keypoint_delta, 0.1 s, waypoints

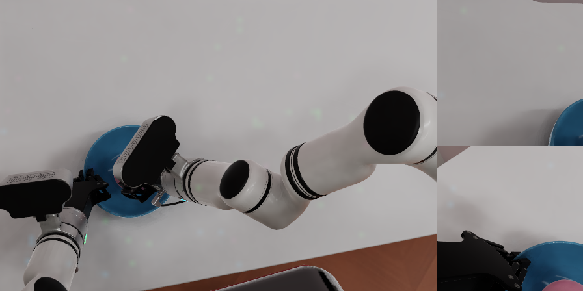R -126 998 194, -51 83 23, 53 10 84, 51. L -208 1012 187, 0 79 62, 99 -8 10, 5. Camera 1068, 0 97 23, 100 0 0

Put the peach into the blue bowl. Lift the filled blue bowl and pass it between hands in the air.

R496513497523504534481496466 L500501499494498502504497503
